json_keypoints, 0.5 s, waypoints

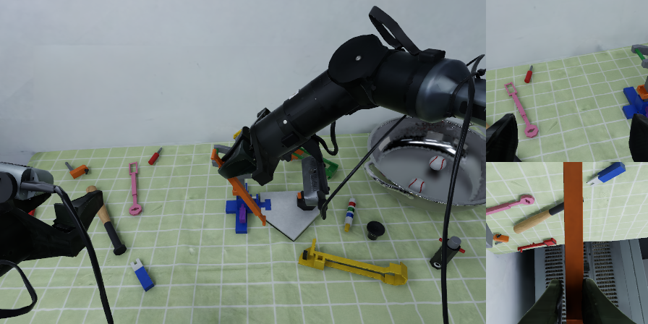R 330 53 223, 2 76 -64, -100 8 6, 10. L 240 240 279, 89 -19 -41, -23 -97 -4, 66. Camera 13 14 547, 71 4 -70, 0 -100 -7
{"right": {"points": [327.3, -38.6, 300.5, 344.5, 52.0, 222.4, 315.1, 54.3, 224.1]}, "left": {"points": [133.3, 263.5, 328.0, 230.7, 198.7, 277.7, 250.2, 282.1, 280.9]}}

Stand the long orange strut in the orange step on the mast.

{"right": {"points": [327.4, -38.3, 301.2, 339.8, 53.4, 224.3, 319.9, 55.0, 225.6]}, "left": {"points": [145.6, 253.6, 324.7, 237.2, 189.8, 262.8, 266.4, 268.2, 286.1]}}
